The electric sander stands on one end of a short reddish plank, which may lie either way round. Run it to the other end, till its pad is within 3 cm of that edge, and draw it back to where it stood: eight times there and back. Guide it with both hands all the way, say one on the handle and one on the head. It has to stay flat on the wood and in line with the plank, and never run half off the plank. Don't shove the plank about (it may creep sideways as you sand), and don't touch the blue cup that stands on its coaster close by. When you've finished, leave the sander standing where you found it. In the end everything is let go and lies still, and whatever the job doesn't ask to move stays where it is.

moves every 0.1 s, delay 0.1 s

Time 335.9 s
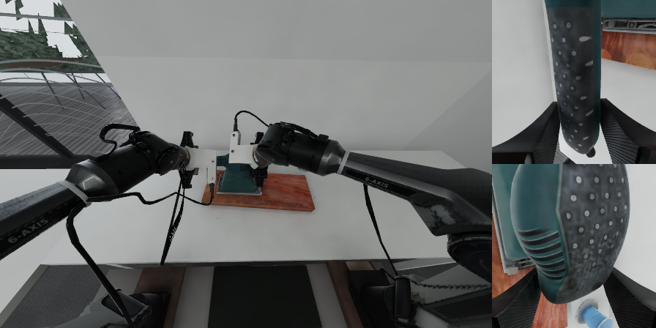C546 R515587334492583555501445583061 L462585333497576565502565424037

R553505496497506497490 L542500499
R559505496497505497490 L548499498
R548505496497505497490 L537499499
R547505496497505497490 L535498498
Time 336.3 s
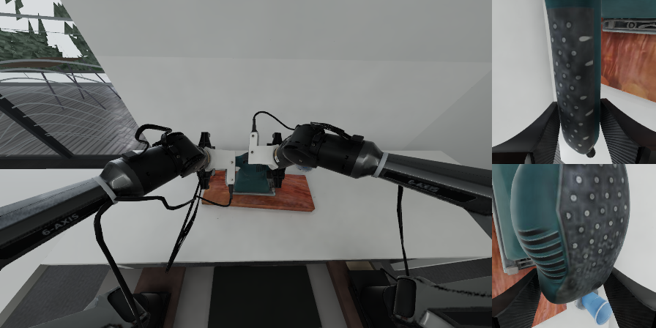C546 R528587333493583556501444583061 L476585333499576565503565424037

R548506495496505498490 L537498497
R554508494496505498490 L542500496
R544508495496505498490 L532500497
R543508494496505498490 L531499497
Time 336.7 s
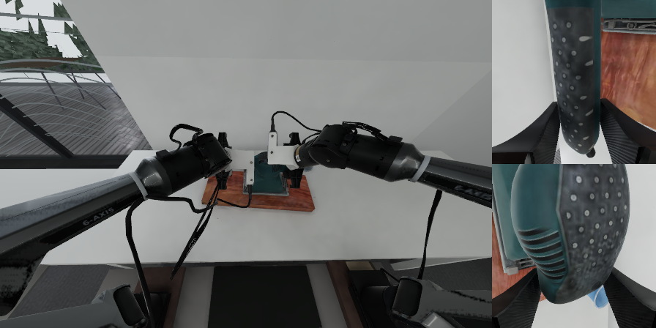C546 R541586332494583556502444583061 L489585333500576565502565424037

R544508494496504499490 L533498496
R549508494496504500490 L537497496
R540508494495504499490 L528499496
R537509494495503499490 L525498496
